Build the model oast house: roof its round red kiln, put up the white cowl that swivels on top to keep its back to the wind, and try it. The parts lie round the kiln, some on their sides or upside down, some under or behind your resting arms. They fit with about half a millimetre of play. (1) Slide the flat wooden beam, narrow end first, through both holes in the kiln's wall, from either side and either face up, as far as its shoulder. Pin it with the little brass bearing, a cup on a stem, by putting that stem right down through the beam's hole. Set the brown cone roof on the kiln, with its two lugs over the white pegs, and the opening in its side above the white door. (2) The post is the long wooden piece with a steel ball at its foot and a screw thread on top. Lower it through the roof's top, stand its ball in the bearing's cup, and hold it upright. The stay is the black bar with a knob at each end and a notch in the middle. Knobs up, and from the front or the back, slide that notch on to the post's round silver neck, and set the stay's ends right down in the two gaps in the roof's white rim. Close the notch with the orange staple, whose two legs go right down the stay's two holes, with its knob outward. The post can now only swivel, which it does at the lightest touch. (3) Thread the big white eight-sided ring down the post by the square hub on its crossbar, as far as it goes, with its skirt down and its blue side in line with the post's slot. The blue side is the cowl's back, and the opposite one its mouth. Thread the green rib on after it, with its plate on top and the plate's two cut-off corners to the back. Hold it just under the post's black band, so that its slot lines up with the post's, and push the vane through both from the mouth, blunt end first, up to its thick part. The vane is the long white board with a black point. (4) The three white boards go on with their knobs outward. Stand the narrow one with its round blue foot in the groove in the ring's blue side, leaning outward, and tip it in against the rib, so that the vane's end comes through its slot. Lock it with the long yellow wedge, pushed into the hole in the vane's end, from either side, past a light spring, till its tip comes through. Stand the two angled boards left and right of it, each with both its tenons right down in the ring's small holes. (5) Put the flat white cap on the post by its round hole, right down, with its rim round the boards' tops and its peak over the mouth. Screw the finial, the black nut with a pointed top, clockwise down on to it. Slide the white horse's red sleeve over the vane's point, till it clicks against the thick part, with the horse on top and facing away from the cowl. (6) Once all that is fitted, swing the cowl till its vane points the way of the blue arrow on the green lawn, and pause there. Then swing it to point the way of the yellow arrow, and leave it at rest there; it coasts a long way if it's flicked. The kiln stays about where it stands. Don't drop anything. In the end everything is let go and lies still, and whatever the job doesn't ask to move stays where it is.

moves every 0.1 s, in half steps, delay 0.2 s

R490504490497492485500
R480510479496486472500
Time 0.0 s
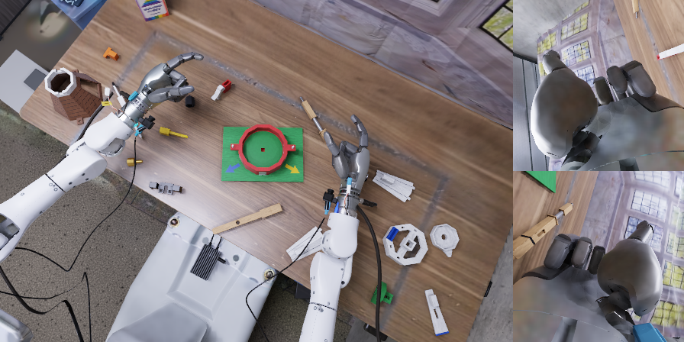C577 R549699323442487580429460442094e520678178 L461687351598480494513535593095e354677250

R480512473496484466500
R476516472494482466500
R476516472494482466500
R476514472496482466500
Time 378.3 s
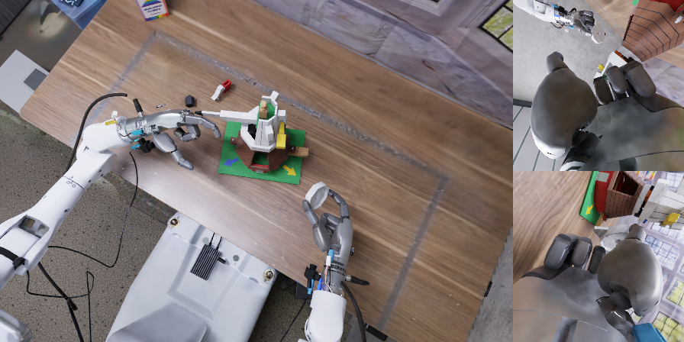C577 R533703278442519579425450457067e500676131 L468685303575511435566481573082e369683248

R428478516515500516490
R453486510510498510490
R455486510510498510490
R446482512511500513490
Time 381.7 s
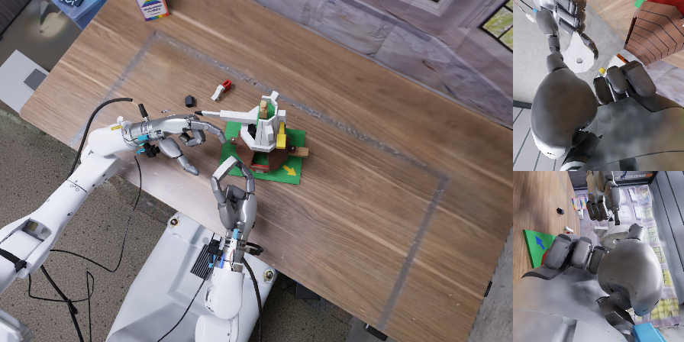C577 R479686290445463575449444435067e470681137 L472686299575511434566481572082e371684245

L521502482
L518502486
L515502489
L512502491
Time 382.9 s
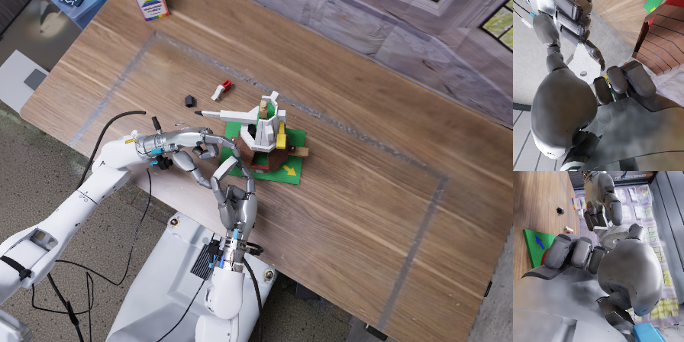C577 R479686290444463575449444435067e470681137 L479687293575510435566481573067e373686241

L500502500500500500460
L500502500500500500460
hold
hold
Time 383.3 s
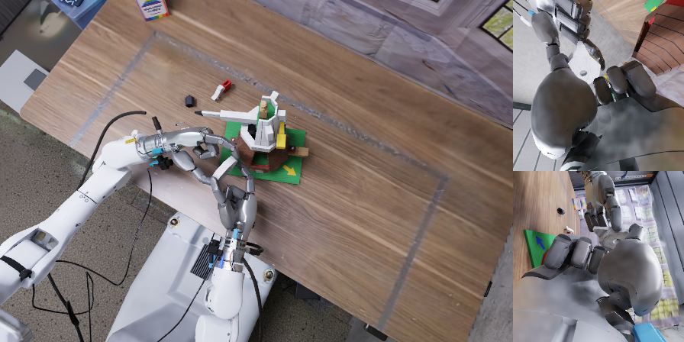C577 R479686290445463575449444435067e470682137 L479687293575510434566481573067e373686241

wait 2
R500500500501500502523
R500500500501500502523
R500498500500500500520
R498502501
hold
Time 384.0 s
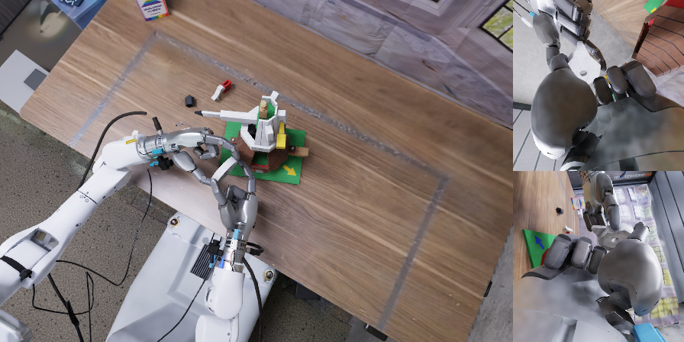C577 R479686290445463575449444435084e470681137 L479687292575510434566481572067e373686241

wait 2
R510510484
R522518468
R533520448497500495500
R533514436496498491500
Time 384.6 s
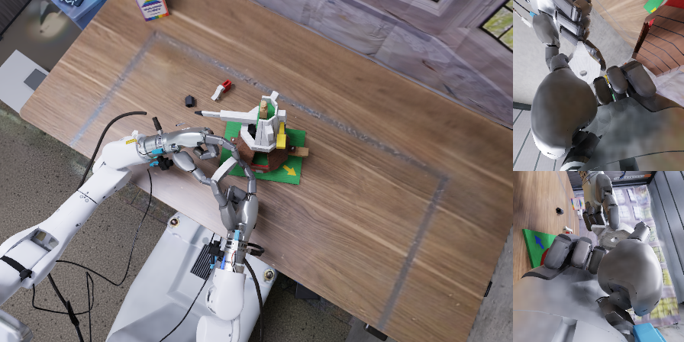C577 R482687286444463574449444434084e471680134 L479687292575510434566481573067e373686241

R530506439496498489500
R526490457496496483495 L491470494506500510490
R524476469493496478495 L485442486514498518490
R524468475494496474500 L478428480518498519490
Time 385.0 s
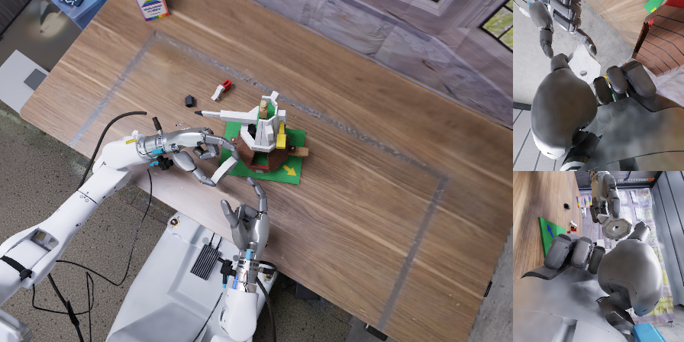C577 R487689277441469574446447435084e476677127 L479686292574513434567483572067e371685240

R534462496493494470487 L482430481521498523490
R546458515492492465487 L487428487524498528490
R552448533494492464484 L491428494525498526490
R549450544496492466489 L497438497523498526490
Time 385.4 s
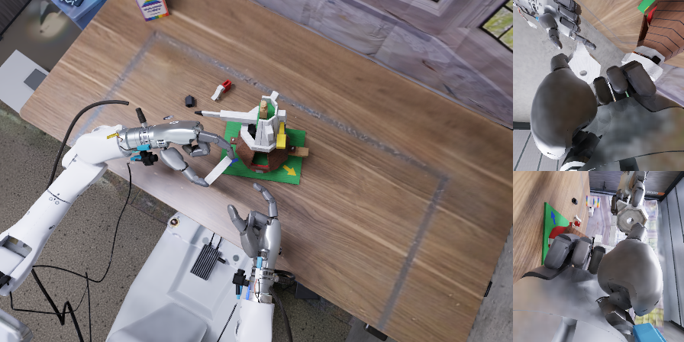C577 R493683276433487573439454435068e484675124 L476673290572534439568485572067e360683238

R538460540496494472500 L500454500516498520490
R537464543497496477487 L501456502517500516490
R538466550495496476487 L505464505516500518490
R542460557496494472500 L506458508518498521490
